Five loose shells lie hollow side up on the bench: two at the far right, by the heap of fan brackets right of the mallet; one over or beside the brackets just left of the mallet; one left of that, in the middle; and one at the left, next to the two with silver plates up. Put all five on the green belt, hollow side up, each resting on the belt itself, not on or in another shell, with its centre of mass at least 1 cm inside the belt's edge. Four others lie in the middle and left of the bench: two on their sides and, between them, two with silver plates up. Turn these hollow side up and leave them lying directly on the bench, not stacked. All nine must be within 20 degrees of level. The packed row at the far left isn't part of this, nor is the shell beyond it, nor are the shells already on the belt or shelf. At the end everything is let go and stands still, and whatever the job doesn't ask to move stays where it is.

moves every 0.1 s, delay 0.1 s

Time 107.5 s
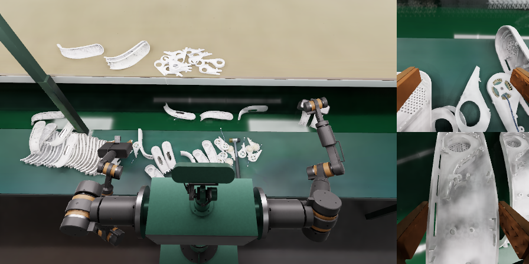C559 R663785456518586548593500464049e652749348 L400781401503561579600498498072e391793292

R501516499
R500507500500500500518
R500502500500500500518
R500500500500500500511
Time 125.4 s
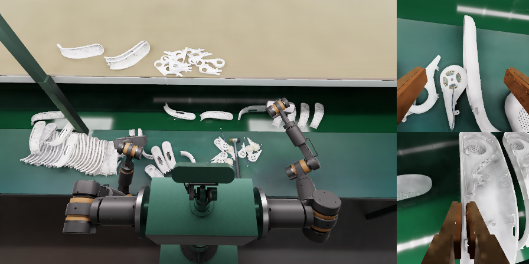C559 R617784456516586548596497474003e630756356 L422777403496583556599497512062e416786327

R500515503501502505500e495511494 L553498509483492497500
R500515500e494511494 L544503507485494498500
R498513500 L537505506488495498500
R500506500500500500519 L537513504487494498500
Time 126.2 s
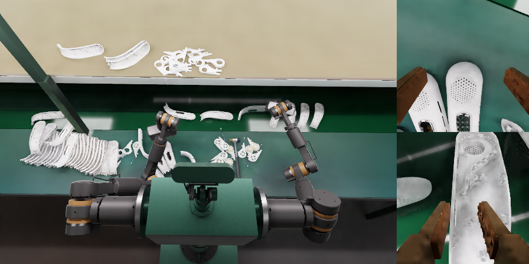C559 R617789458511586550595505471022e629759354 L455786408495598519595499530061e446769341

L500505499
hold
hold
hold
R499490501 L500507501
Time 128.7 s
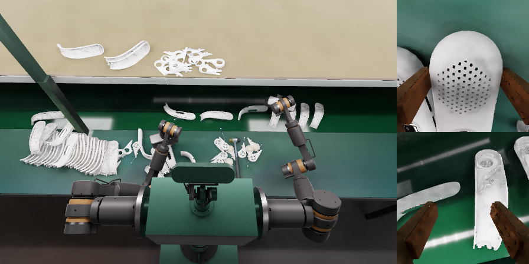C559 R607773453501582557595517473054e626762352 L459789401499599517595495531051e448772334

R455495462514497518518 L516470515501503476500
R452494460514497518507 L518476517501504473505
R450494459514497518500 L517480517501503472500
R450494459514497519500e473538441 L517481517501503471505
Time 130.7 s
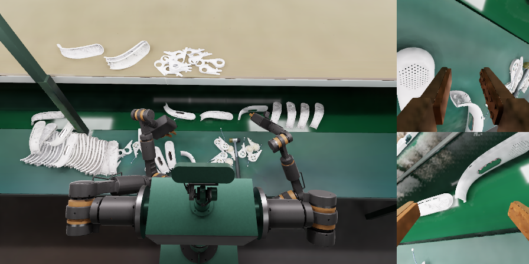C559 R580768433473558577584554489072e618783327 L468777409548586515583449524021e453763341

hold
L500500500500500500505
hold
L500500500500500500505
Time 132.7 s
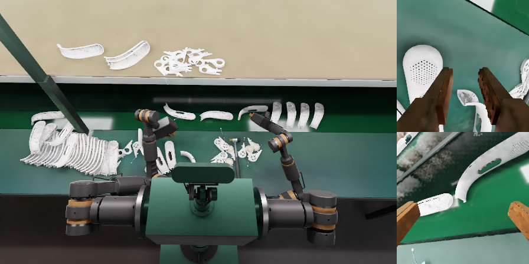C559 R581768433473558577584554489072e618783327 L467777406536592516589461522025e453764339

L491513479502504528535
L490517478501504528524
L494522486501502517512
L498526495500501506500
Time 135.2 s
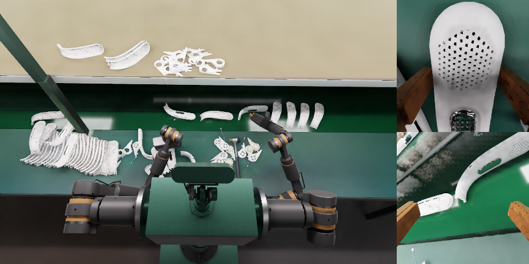C559 R580768433473558577583554489072e617783327 L462795397497598518598500519050e446776329

R463495486500500512500 L506469506500501491505
R452495482499500515500 L510465511500502482500
R444495480498499517500 L513469514499501476500
R442493479499499518500 L515476516499501472500
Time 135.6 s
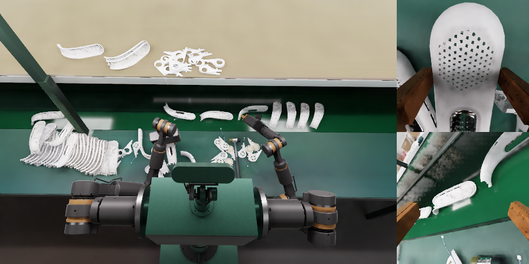C559 R561766426461552576569571487072e605786321 L465782400519597516596478517050e451769335

R441493478499500519500 L515479516499502472500
R440494477498500519500 L515481516499502472500
R440494477498499519500 L514482516499501472500
R441494477498499519500 L513483516499501472500
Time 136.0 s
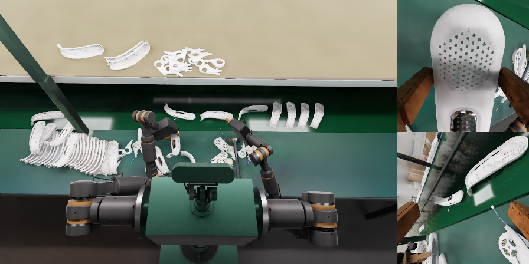C559 R539763419450541576550586487072e589788311 L471775406554583513582445515050e453763339

R442495477498500518500e453494457 L513483516499502472500
R442495478498500518500e454490455 L513483516499502472500
R441494477498500519500 L513484516499501472500
R441494477498500519500 L512484516498501472500
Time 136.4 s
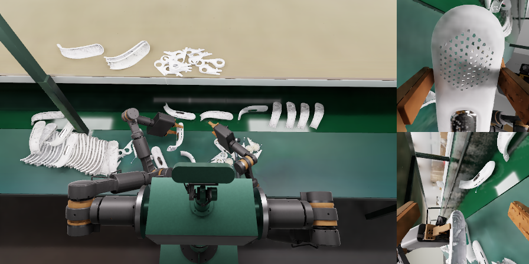C559 R515760410440526576525596486072e571786294 L478768412584553510551415514050e452760343

R444495478498499518500 L511485515498502474500
R448496479498499516500 L511485515499502474500
R460497484498500512500 L509488512499502479500
R470498488498500509500 L506492509499501485500
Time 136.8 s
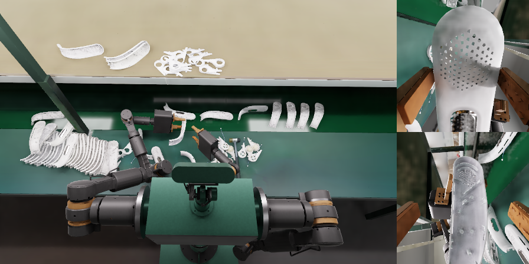C559 R490757401435511575498599484072e559779279 L483761419599514506513402516050e448759347

R485499494499500505500 L503495505500500493500
R495501498
hold
hold
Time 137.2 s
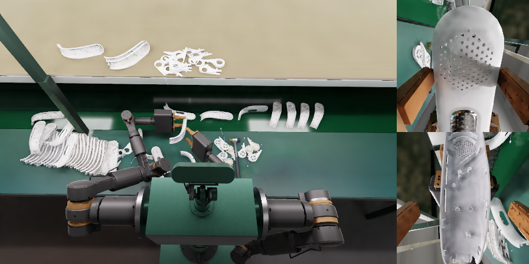C559 R487757400434508575494599484072e555777276 L484760420600507505506402516050e447759347

hold
R495501506
R489502513
R486502515
R486502515501499500500
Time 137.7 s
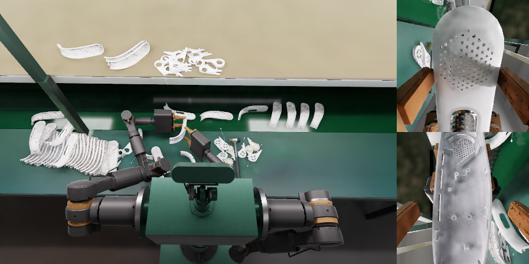C559 R484758403434509575494598483072e554776278 L484760420600507505506402516050e447759347

R492501509501499500495
R498500503500500500495
R500500500500500500491
R500500500500500500491
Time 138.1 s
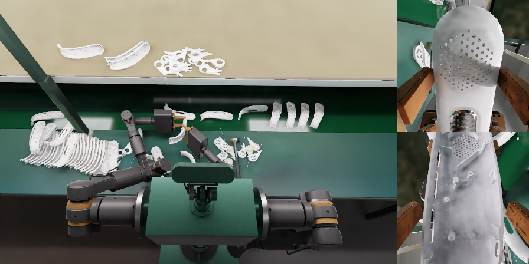C559 R481758407434508575494599484066e553776282 L484760420600507505506402516050e447759347

R500500500500500500491
R500500500500500500491
R500500500500500500491
R500500500500500500491
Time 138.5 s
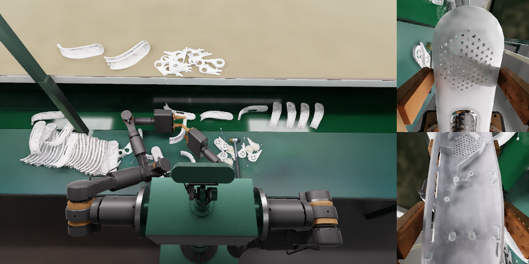C559 R481758407434508575494599484054e553776282 L484760420600507505506402516050e447759347

R500500500500500500491
R500500500500500500491
R500500500500500500495
R500500500500500500495 L500500500500500500519
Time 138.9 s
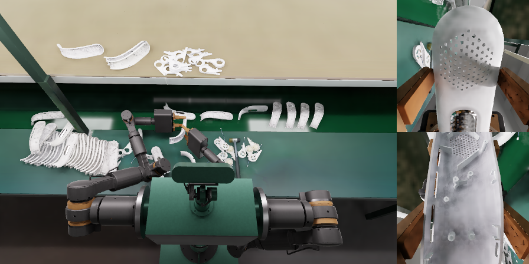C559 R481758407434508575494599484049e553776282 L484760420600507505506402517050e447759347

R500500500500500500495 L500500500500500500519
R500500500500500500505 L500500500500500500512
hold
hold
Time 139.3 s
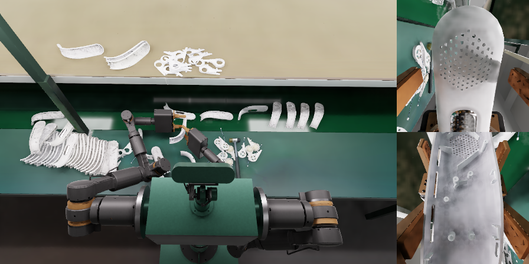C559 R481758407434508575494599484049e553776282 L484760420600507505506402517069e447760348

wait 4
R509499490 L488500499
R517498481 L476499499
R527498472 L469505490499497511500
R534498465 L467510481498495522500
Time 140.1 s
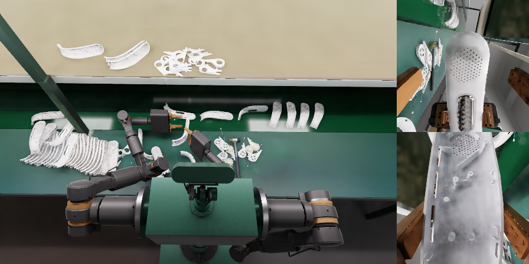C559 R486757401434508575493598484049e556777277 L478760419599511506510402516069e445760348

R542502467498500494500 L473512478498494526500
R547506472497499488500 L478514477497493528500
R553507478496499483500 L482514475497494528500
R556510482495499480500 L483513475498494528500
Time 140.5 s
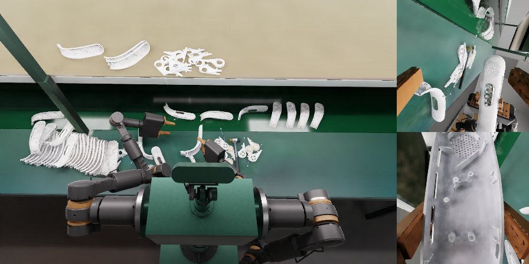C559 R507760387436523573510597478049e566781269 L465766409583553514550416523069e448763344

R559510486495498478500 L484514475498494528500
R560512488494498476500 L485514475497494528500
R562511491494498474500 L485514475497494528500
R563512492494497473500 L484515475498494528500
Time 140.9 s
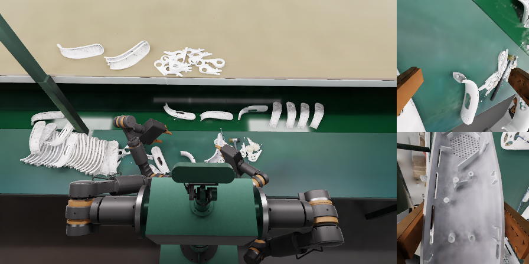C559 R532767380447553566545584469049e573785280 L457772398551584519577446532069e449767339

R564511494495498473500 L484516475498494528500
R564512494495498473500e515504553 L484517474497495529500
R562512494494498473500e518501549 L484519474497495529500
R562513494493498473500 L484521475497494528500
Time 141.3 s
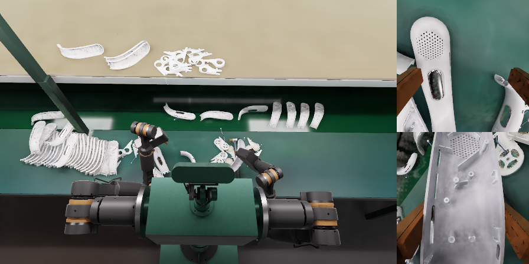C559 R560773375472577557576555464049e581788300 L450779388510598519589483542069e446774333

R560513494494498474500 L489524484498497518500
R559513494494498474500 L496527493499500508500
R556514493494498476500 L498517496
R553515494495498477500 L499505497e504501493
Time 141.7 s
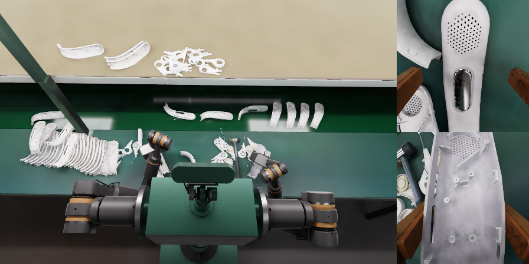C559 R585779372501587549591519463049e595789311 L447788383492598517590500544069e442779327

R539519495496498483500 Le507498497
R526522496497499489500
R513519497498500495500
R504515498
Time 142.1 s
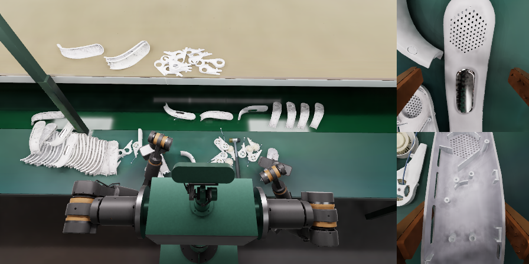C559 R596786370516588545593502464049e606790308 L447788383492598517589500545069e443779326

R500507499499500499518
R500502499499500499518
R500500501500500500511
hold
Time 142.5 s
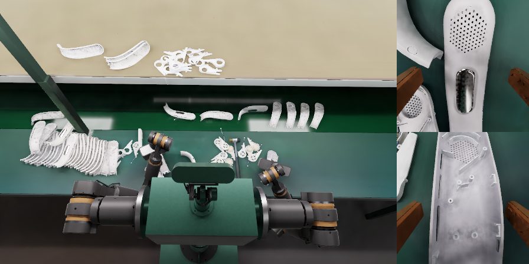C559 R596789370517588544593500464067e608791305 L447788383492598517589500545069e443779326

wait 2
R500491500 L502506498
R500481500 L503513495500502500500
R499475502 L502514495
R499473502 L500513498
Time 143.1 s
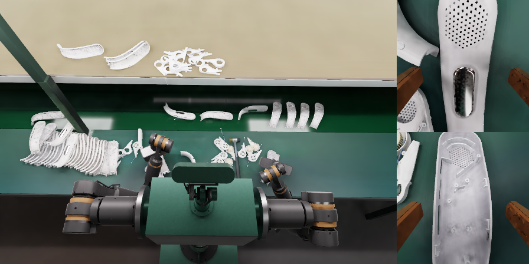C559 R597784370518588543593499464067e606789311 L448791382492598517590499544069e443781323

R499474502 L500513500
R499476502 L500513499
R499486502 L500507499500500500495
R499496502 L499502499500500500495
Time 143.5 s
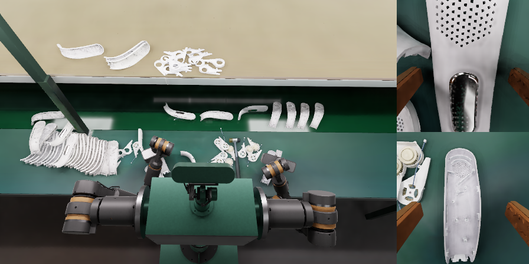C559 R597775370518588544593499464067e601785324 L448796382492598518590499543068e441783320

L500500500500500500491
Re495501497 L500500500500500500491
Re495501497 L500500500500500500491
L500500500500500500491
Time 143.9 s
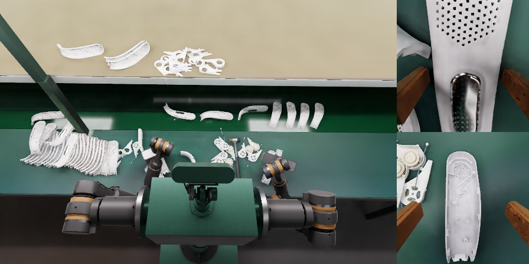C559 R597774370517588544593500464067e600785325 L448796382492598518590499543055e441783319

L500500500500500500491
L500500500500500500491
L500500500500500500491
L500500500500500500495
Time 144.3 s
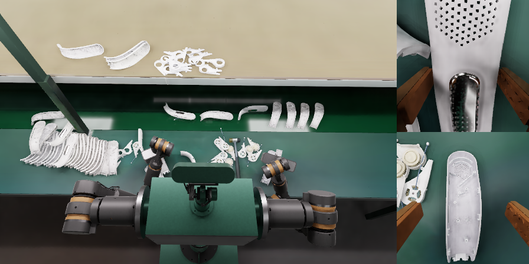C559 R597774370517588544593500464067e599785325 L448796382492598518590499543050e441783319

L500500500500500500495
L500500500500500500495
R487497501505499505505 L500489500500500500505
R474495502509498510505 L500478500
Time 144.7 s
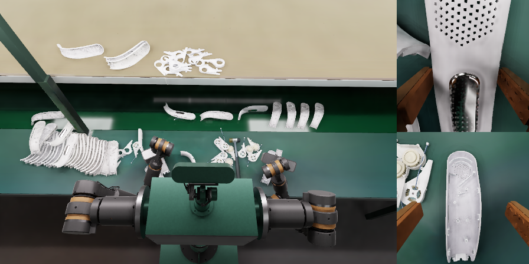C559 R596774370516588545593502464068e598786323 L448796382492598517590500543050e441782320

R458493503514497517500 L505468509501502491500
R447490504518497522500 L510463516502504481500
R443490502519496523500 L512467520503505475500
R443490501519496523500 L514473522503505472500
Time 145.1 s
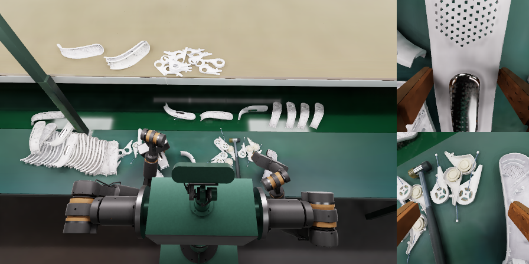C559 R573768374487571569588540475071e595789302 L451782386516597517590479538050e447775329

R441491500517496524500e516502408 L513477522503505472500
R440493500515496524500e520493415 L513478522503505472500
R438492501513496525500 L513479522502505472500
R438493500511496524500 L513480522502505472500
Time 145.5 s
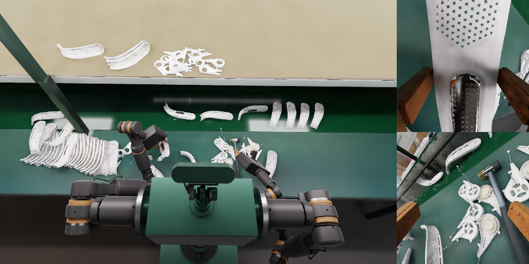C559 R547762376461541583567574495071e598789272 L457773395556581517575441530050e451767337

R437492501508495524500 L512480522503505472500
R437493502505494524500 L511480522503505472500
R445491504502495522500 L511481522502505472500
R452493503500496519500 L511481522502505472500
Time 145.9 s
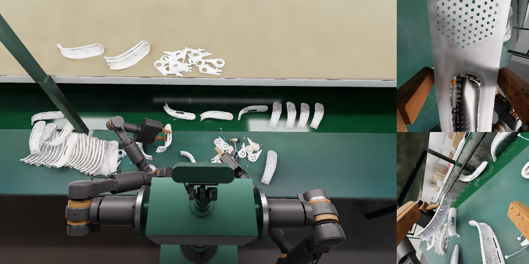C559 R521758377445516582537593507071e595786261 L463765404586549513546414522050e450761344

R451491505499496518500 L510482521502505473500
R448492506498495519500 L510482520502506474500
R447491510497495518500 L507486516502504479500
R447493514495496517500 L505490512501503484500
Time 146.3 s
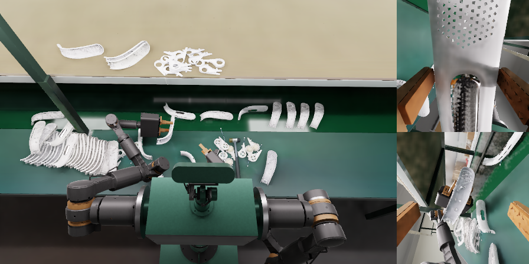C559 R502755379438503578513599507071e583785262 L468759411598517507516403517050e446760348

R451494520494497514500 L503495506500502492500
R455497525492498510500
R462500530490499505500
R466501533489500502500
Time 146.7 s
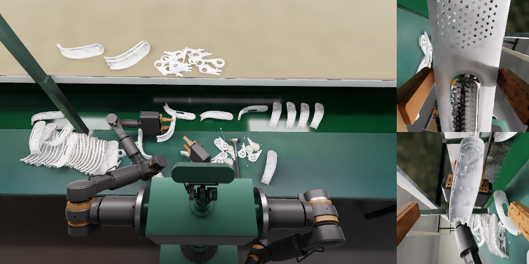C559 R482754389434500575495600496071e567781271 L469757414600507505506402517050e444759350

R473499529491500501500
R478499524493500501500
R489499513497500500500
R497498504
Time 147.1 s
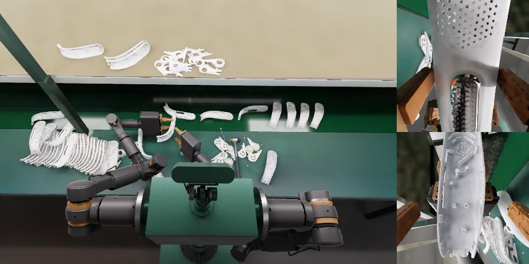C559 R472754400434508575494599485072e555777281 L469757414600507505506402517050e444759350

Re496497498
Re496497497
hold
hold
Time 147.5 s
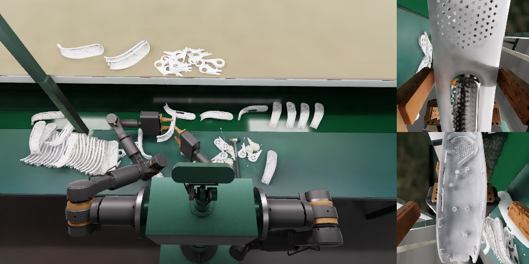C559 R472755400434508575494599484072e553776282 L469757414600507505506402517049e444759350

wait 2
R496500504
R492500509
R491501511
R491501511
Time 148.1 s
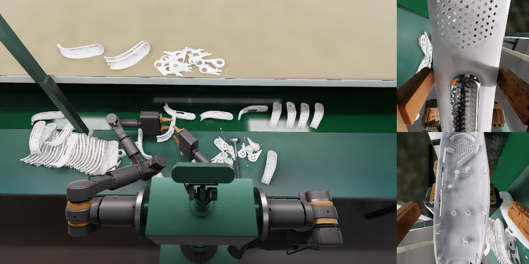C559 R469755403434508575494599484072e551775284 L469757414600507505506402517049e444759350

R491501511
R491500511
R495499506500500500495
R498499502500500500495
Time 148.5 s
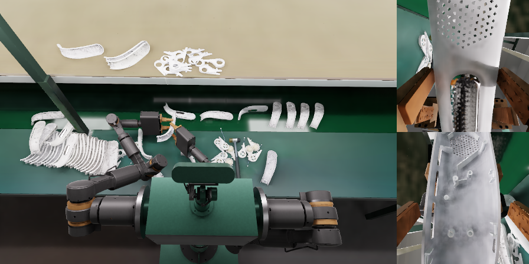C559 R466755407434508575494599484071e549774288 L469757414600507505506402517049e444759350

R500500500500500500491
R500500500500500500491
R500500500500500500491
R500500500500500500491
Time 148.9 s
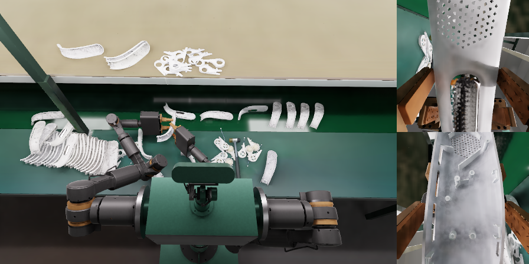C559 R466755407434508575494599484060e549774288 L469757414600507505506402517049e444759350

R500500500500500500491
R500500500500500500491
R500501500500500500491
R500500500500500500491
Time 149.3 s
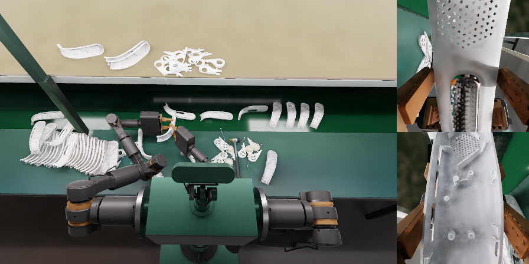C559 R466755407434508575494599484049e549774288 L469757414600506505506402516049e444759350

R500500500500500500495
R500500500500500500495 L500500500500500500520
R500500500500500500495 L500500500500500500520
R500500500500500500505 L500500500500500500513
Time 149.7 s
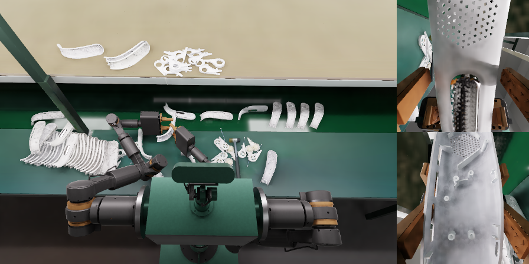C559 R466755407434508575494599484049e549774288 L469757414600506505506402516062e444759350

hold
hold
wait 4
R504503499502497494500 L489499499
R508505499504493489500 L478498498
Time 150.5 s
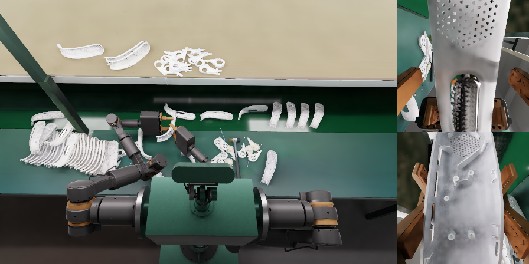C559 R466755407433510574497599484049e553776292 L467757413600507505506402516069e443760350

R514508499507488483500 L473504488499495510500
R517509498509485478500 L473510478498491520500
R520509499510484476500 L481512472497490524500
R520510500510483475500 L487513470496489526500
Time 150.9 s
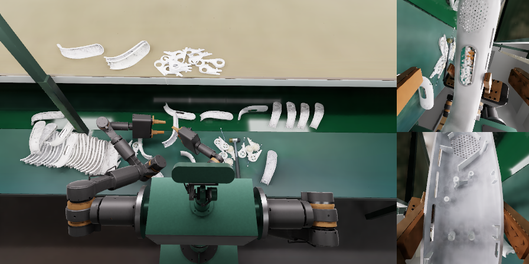C559 R471759406425522562524597494049e568782308 L457759407596526513524405519069e443761348

R521510500510483475500 L491513469497489526500
R521509500510484476500 L492513469497489525500
R521510500510484476500 L493513469497489525500
R520510500510484476500 L493513469497490526500
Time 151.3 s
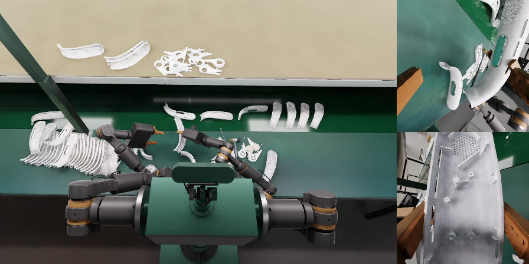C559 R479765404423544547556581517049e585778333 L452765395574562526555422531069e450764340

R521510501510484476500 L494513468496490526500
R520510500509483476500 L494513468496490526500
R520510500509483476500e506473531 L494514467497490526500
R520510500510484476500e502474526 L494515467497490526500
